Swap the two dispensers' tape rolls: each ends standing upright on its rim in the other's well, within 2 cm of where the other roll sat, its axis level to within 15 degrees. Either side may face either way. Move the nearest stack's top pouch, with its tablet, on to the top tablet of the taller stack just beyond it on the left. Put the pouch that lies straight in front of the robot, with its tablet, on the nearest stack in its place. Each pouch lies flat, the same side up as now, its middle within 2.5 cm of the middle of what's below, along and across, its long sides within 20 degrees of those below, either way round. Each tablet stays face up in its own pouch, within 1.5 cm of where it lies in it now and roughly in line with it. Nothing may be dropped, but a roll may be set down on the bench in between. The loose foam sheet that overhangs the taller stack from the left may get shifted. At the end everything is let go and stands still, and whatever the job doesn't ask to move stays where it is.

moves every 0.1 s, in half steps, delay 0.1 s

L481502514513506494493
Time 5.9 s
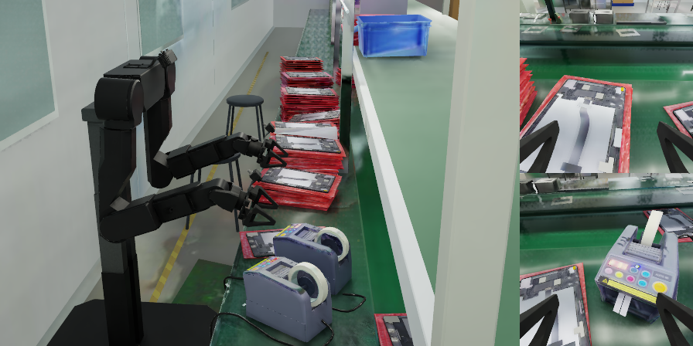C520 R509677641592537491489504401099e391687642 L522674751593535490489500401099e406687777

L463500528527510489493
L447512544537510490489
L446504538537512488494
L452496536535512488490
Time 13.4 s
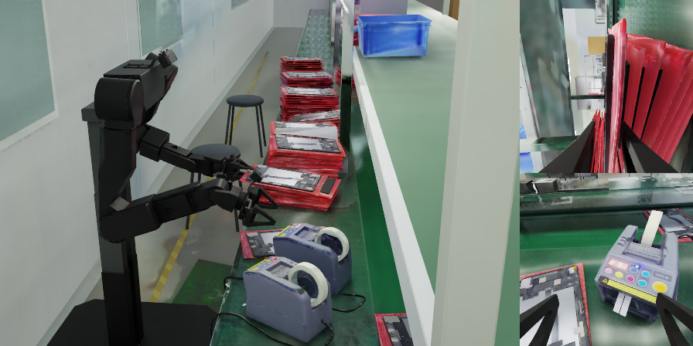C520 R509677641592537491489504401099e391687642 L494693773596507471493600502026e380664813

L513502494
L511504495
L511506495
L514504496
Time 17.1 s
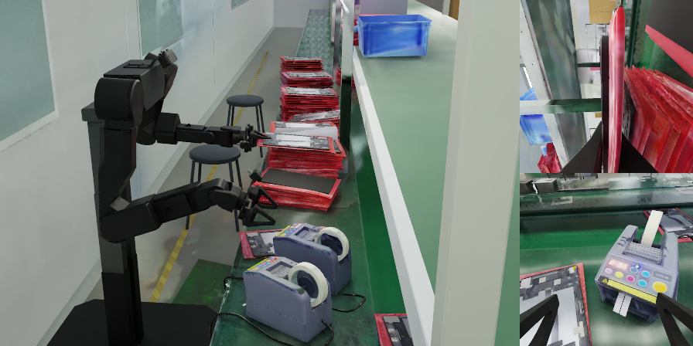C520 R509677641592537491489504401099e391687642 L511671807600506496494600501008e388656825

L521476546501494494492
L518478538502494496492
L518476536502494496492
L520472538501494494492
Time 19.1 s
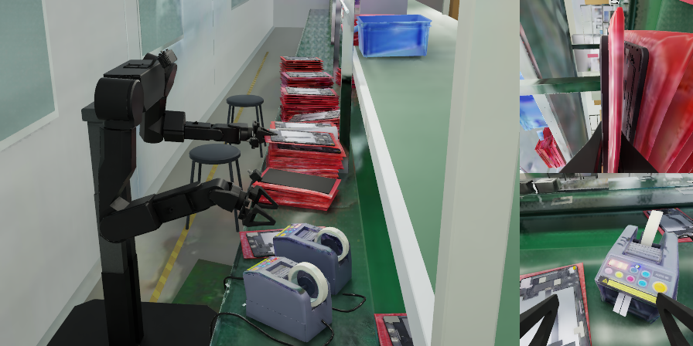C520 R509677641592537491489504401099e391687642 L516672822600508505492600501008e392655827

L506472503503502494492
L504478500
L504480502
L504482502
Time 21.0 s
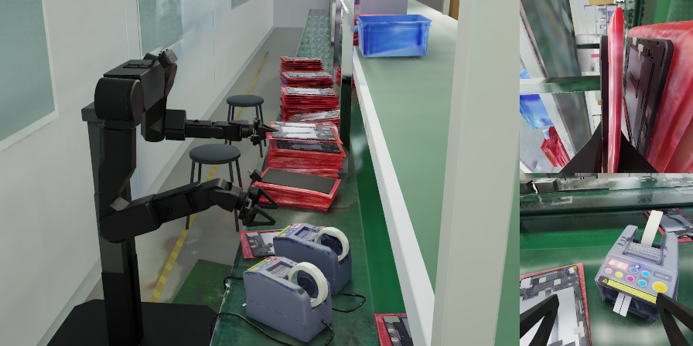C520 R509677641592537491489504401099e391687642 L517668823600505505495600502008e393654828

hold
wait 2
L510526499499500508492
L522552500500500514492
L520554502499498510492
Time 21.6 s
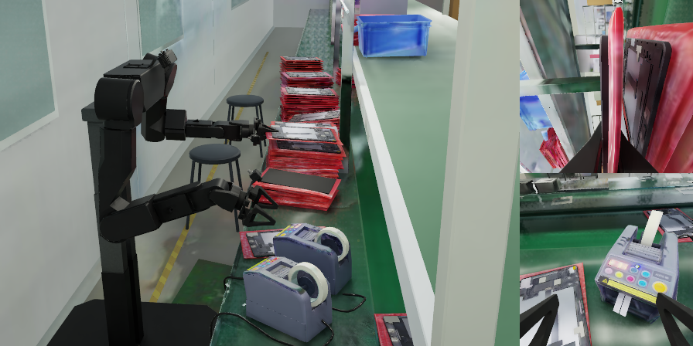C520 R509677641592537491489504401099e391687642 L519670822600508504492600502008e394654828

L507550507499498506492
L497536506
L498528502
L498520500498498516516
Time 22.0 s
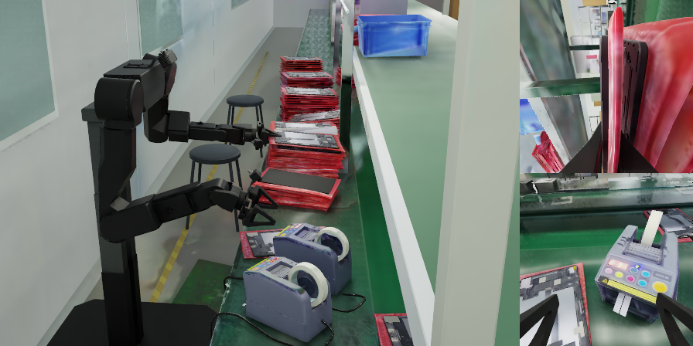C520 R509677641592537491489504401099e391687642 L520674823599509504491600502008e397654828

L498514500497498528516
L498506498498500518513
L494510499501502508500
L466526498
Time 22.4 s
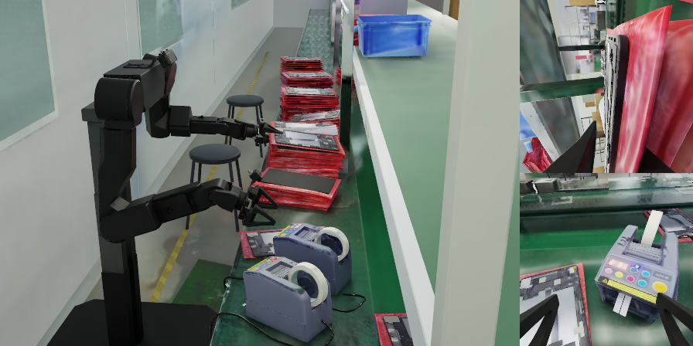C520 R509677641592537491489504401099e391687642 L521672823598519504481598502023e397650831

L441530497
L423534495499498506500
L421534493497498506500
L418520489495500507500
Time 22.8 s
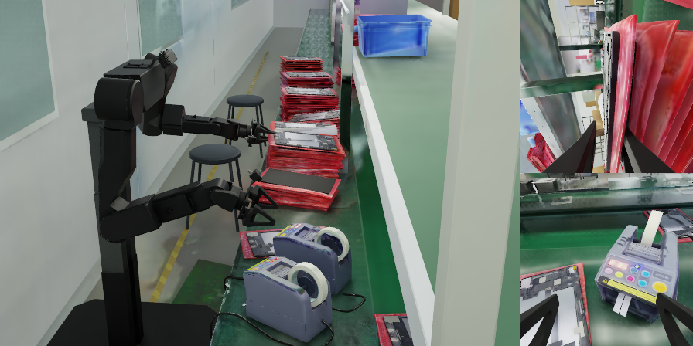C520 R509677641592537491489504401099e391687642 L511673823598519504481598503023e388648831

L416510487495500507500
L432508487494500505500
L448518464485502510508
L459522442475504513508
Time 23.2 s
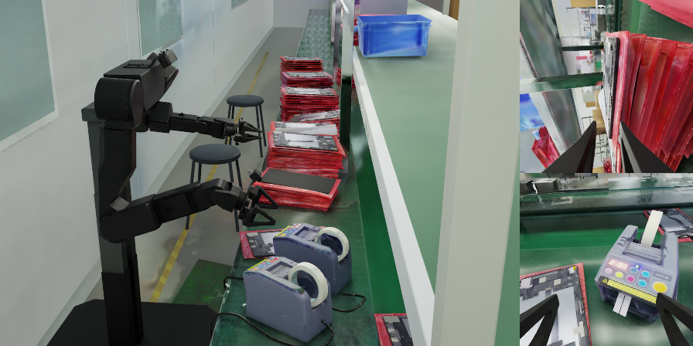C520 R509677641592537491489504401099e391687642 L500671819598520502480598499026e378644830

L464518434477506513505
L470520431475504513505
L474524426474506515505
L476526426473506513500
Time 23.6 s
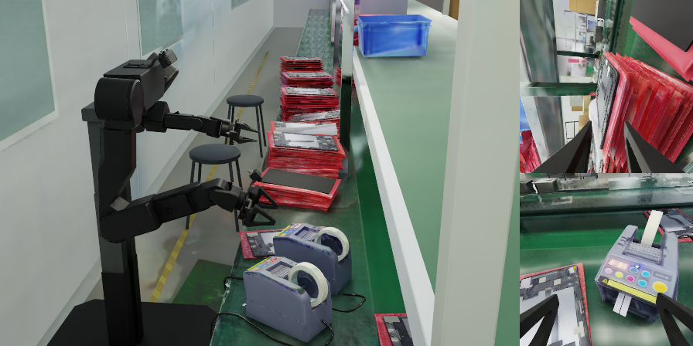C520 R509677641592537491489504401099e391687642 L496670805597524494475595482034e376645828

L480524426473506513506
L479524422472506515505
L483516423475508511500
L483516423475506511505
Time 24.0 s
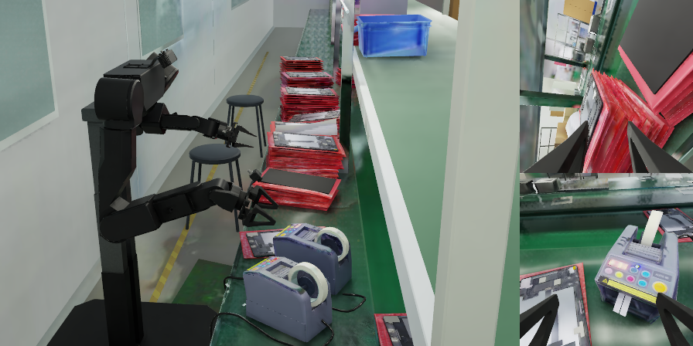C520 R509677641592537491489504401099e391687642 L493670792595529486468589468040e376649826

L483524421472504515505
L483520421473506513500
L485520421474506515506
L483524419474504517506
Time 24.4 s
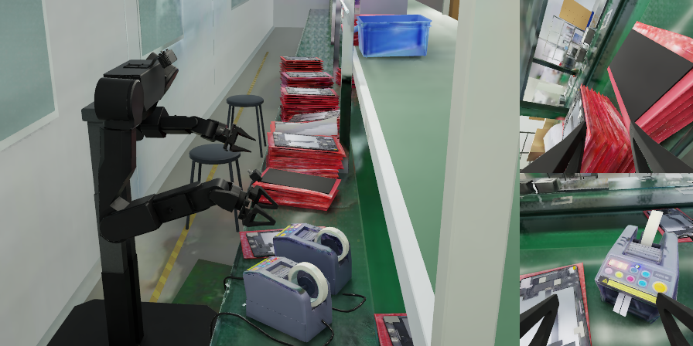C520 R509677641592537491489504401099e391687642 L492671780592533479461581456045e378653823

L485520419476504515500
L483522417474504519500
L484524415474504519500
L485520417476504517500
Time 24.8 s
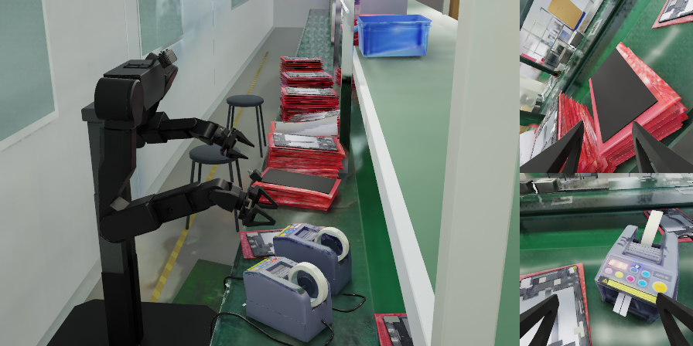C520 R509677641592537491489504401099e391687642 L490672766589537473454569445048e380660818

L482524415476504521506
L482524415476504521506
L487522417476504519500
L484524415476502523500
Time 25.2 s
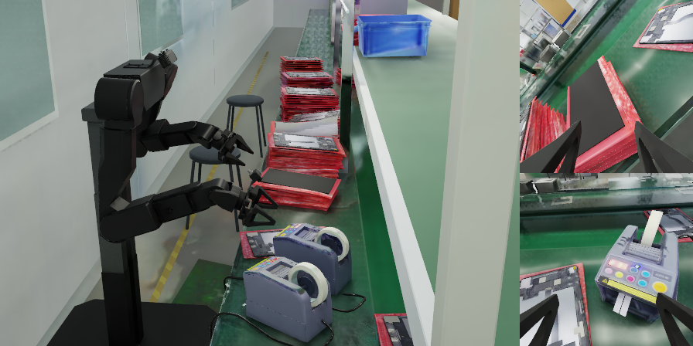C520 R509677641592537491489504401099e391687642 L488674752584543466446555436054e384668810

L484526413479502525500
L484522415478504521500
R487506508503492506494 L482524415478504521506
R474510517505482509494 L482528415479502525506
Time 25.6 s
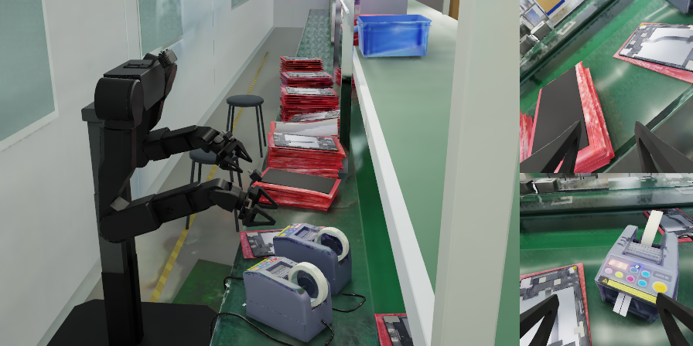C520 R509678643592539494491506401097e391687641 L486677739578549461441539430056e387675800

R469512512503482510500 L484526415479504525500
R462510506501484512493 L487526417479504525500
R463508510503482512493 L487534417481502526500
R467504508503482508495 L484536415481502524500
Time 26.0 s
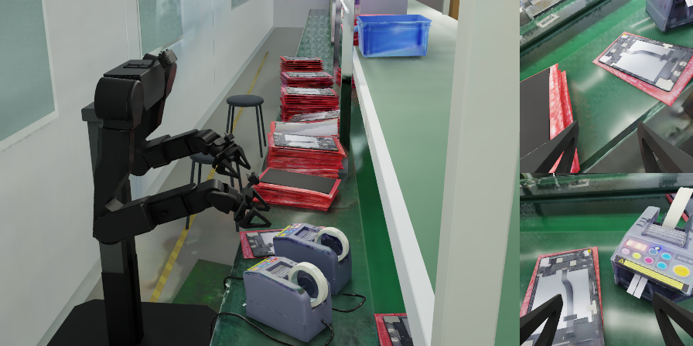C520 R503681647588547509505510401086e387685636 L484678725571554455437522426059e389681788

R466510504503482510492 L482534413479504525506
R465516508503482512492 L482536411479504529506
R468516506501484512495 L484532415483504526500
R471522507503484512491 L486536413481504526505
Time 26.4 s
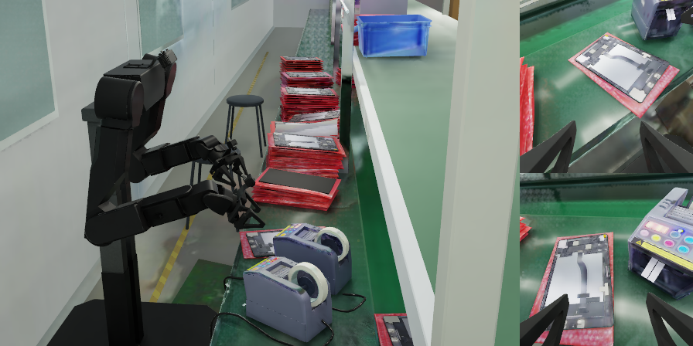C520 R496685651581553524519516403076e383683630 L482682711563557447436501424065e390685774

R473528509505484511491 L486546415481504528505
R475536507504484514495 L487550417483504526500
R481554506504486516500 L492560426485506524500e519506476
R487570506504488518500 L495574436487506526500e525506493
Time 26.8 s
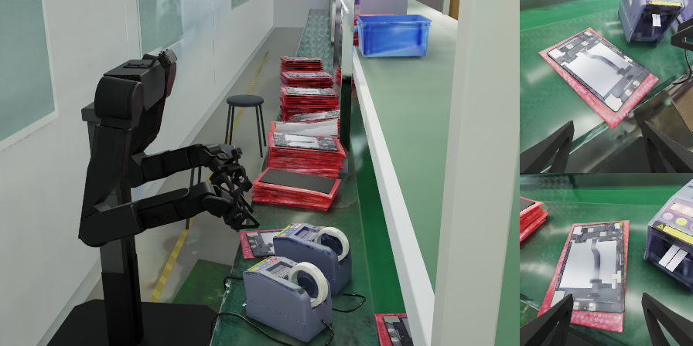C520 R493688653576556534527520406069e382681626 L482686700557557441437483424068e392687767

R489562505504490516500 L495568456498508518500
R496558502501494512500 L495570472500506516500
R504554500501498510500 L495568476500506514500
R506558501501498512500 L498572480502506514500e524502515
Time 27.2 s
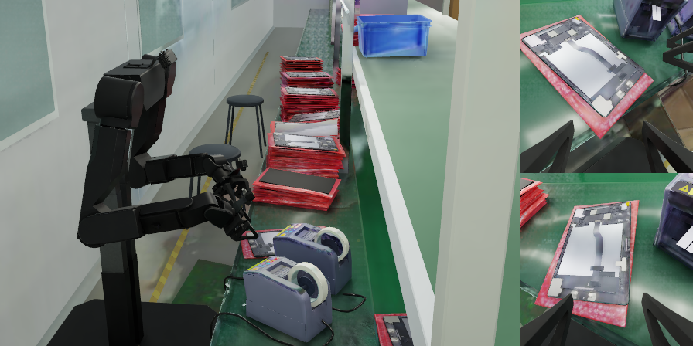C520 R492698654569561539530524408069e382681624 L484696696551560439438477425068e396687767

R506536501501498506500 L494552485501506512500e522500520
R510526501500498504500 L490546487503508510500
R508524501 L490540483499506508500
R508528501 L490544483499506510500
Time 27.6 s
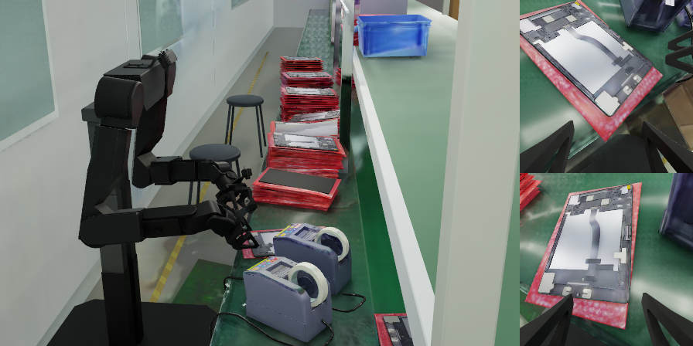C520 R493704654567562540530526408069e384681624 L486703696549562438438475426068e399687769

R506524501500498504500 L488542485501506510500
R506520501 L492536487501504508500
R508516501 L490534487501504506500e513500511
R506518501500500504500 L490536487501504508500e513500513
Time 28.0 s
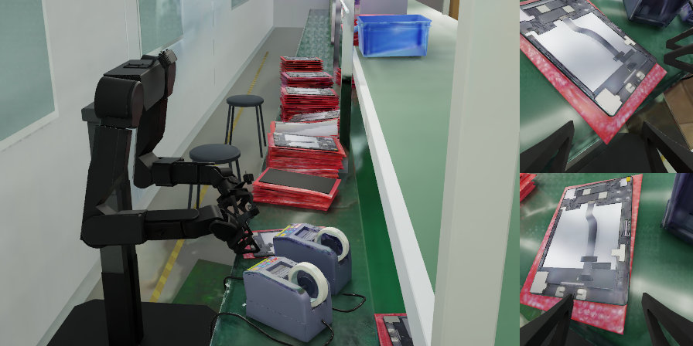C520 R494707654566563540530527408069e384681624 L487705695548562438439473426068e400687770

R506520503 L487538487503508508500
R506514503 L486530483501506508500
R504508502 L484524486501506506500
R504504502 L484520486500504504500
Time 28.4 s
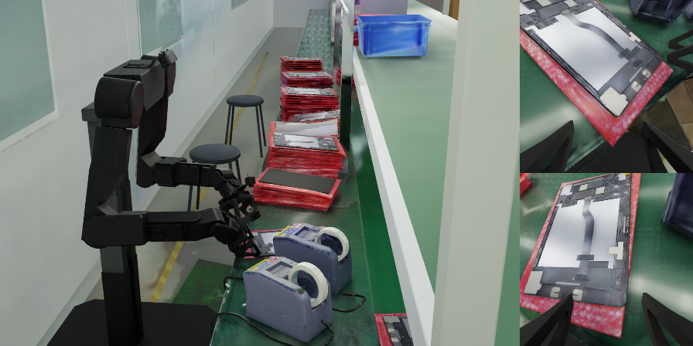C520 R494709654566564540529527408069e385681624 L487708696547563438438473426068e402687772

R504504502 L484520486501504506500
R504504502 L482520484501506506500
R504504502 L484520484501506506500
R504504502 L484520484501504506500
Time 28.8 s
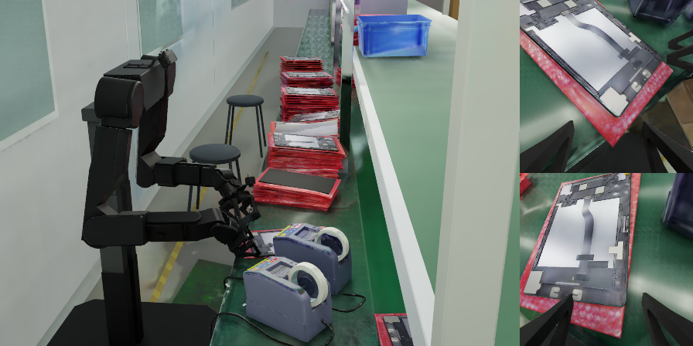C520 R494709654565564540529527408069e385681624 L487708696547563438438473426068e402687772

R502502502 L484518484501504506500
L482518484501504506500
L484518484500504504500
L484518482500506504500
L482518482499506506500
L482518484501504506500
L484520486501504506500
L484518484501504506500
L484518484501504506500
L484518484500504504500
L484518484500506504500
L482518484499506506500
L482518484501504506500
L484520486501504506500
L484518484501504506500
L484518486501504506500
L484518484500504504500
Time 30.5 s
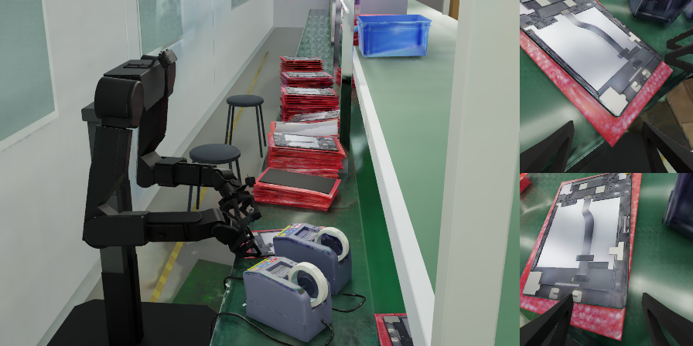C520 R494710654565564540530527408069e386681624 L487708696547563438438473426068e402687772

L484518484500504504500
L482518484501506506500
L482518484501506506500
L484518486501504506500
L484518486500504504500
L484518486500504504500
L484518486501504506500
L482520484501504506500
L484518484500504504500
L482518484501506506500
L482520484501506506500
L484518486500504504500
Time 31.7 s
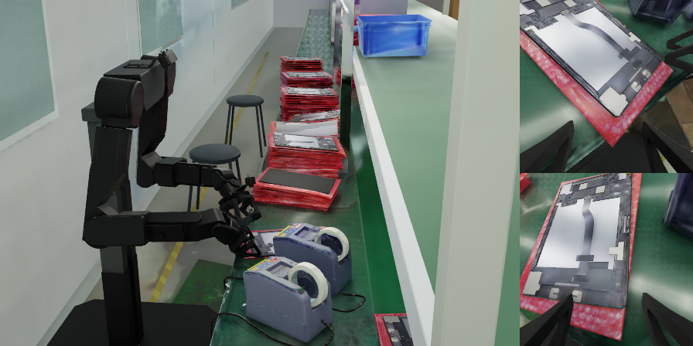C520 R494710654565564540530527408069e386681624 L487708696547563438438473426068e402687772

L484518486501504506500
L482520484501504506500
L484518486500504504500
L482518484501506506500
L482520484501506506500
L484518486500504504500
L484518486501504506500
L482520486501504506500
L484518486500504504500
L484518486501504506500
L482518484501504506500
L484518486500504504500
R499512506 L477538474501504506500
R497522510500496500500 L470558465501502506500
R495524513 L466560468501504508500
R497520506 L467546472499504510500
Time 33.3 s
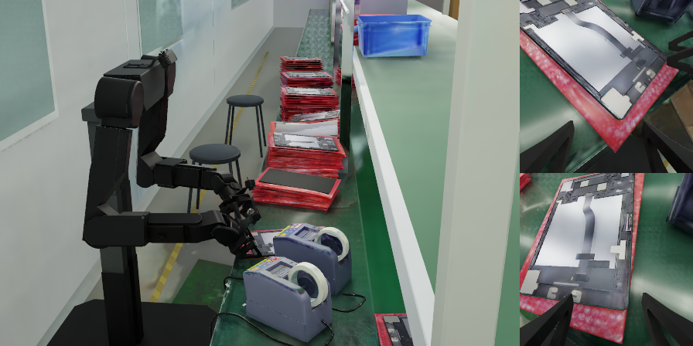C520 R494713656565564541531527409069e386681624 L487712694549562439439475425068e402687772

R500512502 L471536477499504510500
R500512504 L471534477501504508500
R498506518 L474530465501504508500
R496502533 L474526451499506508500e510504481
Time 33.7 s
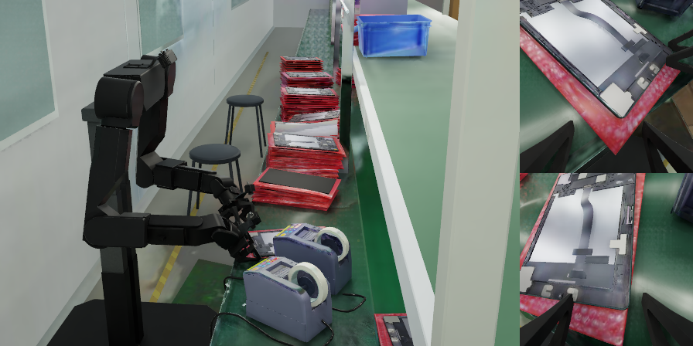C520 R494714656565564540531526408069e386681625 L487714693549563439439474425069e403688771

R495500547 L477522440499506508500e515504476
R490500555 L479524440501508508500
R493498541 L479524452501506508500
R490498537506496501500 L475524457499508508500
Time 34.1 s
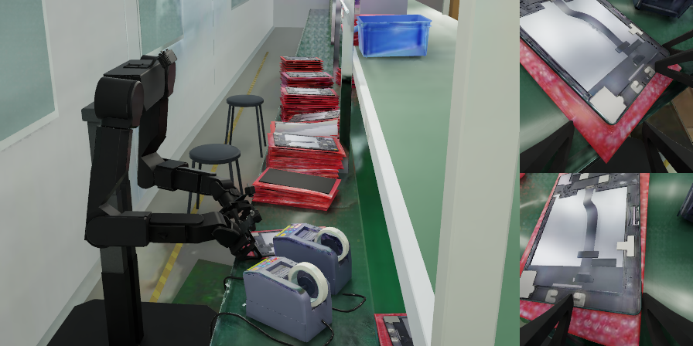C520 R495714658566565538529524407069e386682627 L488714690549563440440475424069e404688769

R478498541506500501500 L466522464499512508500
R469496546506502501500 L459520472499516508500
R459498551506502501500 L455518477499518506500
R454498554508502501500 L454518481499518506500
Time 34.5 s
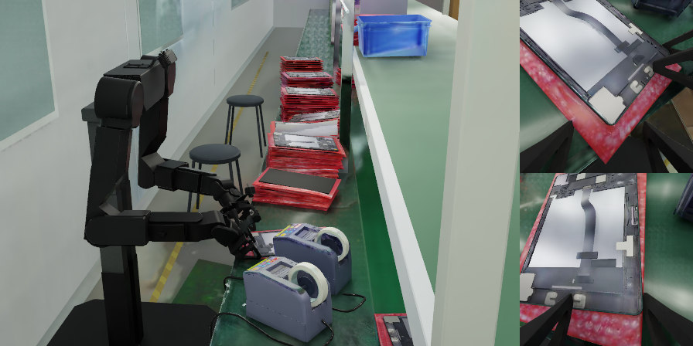C520 R493715659568565533524523406070e383683630 L487714691547563438437475426070e405688771

R456498555508504501500 L452516481499518508500e500496520
R456496555508502501500 L450516482499518508500e498496520
R458498555508502501500 L450516482499518506500
R460498553508502501500 L449516480497518506500
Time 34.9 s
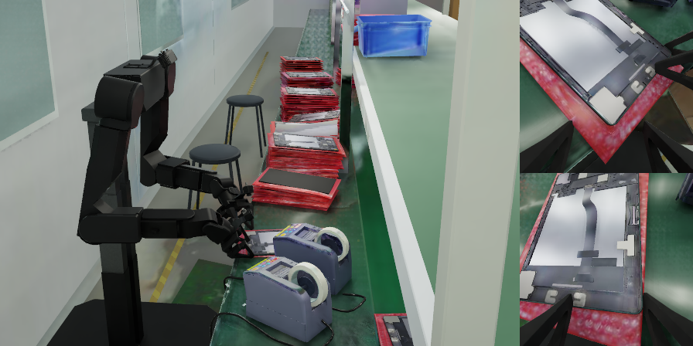C520 R489715661570565529518523404070e378683635 L485714694543564436433476430070e406687777

R460496553510502501500 L447516480497518508500
R458498553508502501500 L445518480497518508500
R460498553508504501500 L443518480499518508500
R460498555508504501500 L444518482499516508500
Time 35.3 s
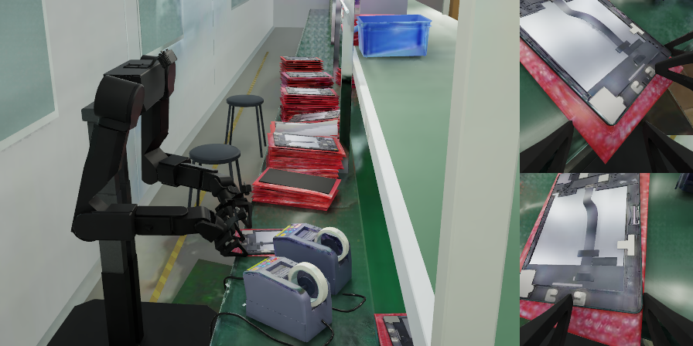C520 R484715663572565524512523403070e372683640 L483714696539564434429476434070e406686781

R458498555508502501500 L442518482497516508500
R458498555510502503500 L440520483497518510500
R462498555508500503500 L440520483497518510500
R464498554508500501500 L442520482497516508500
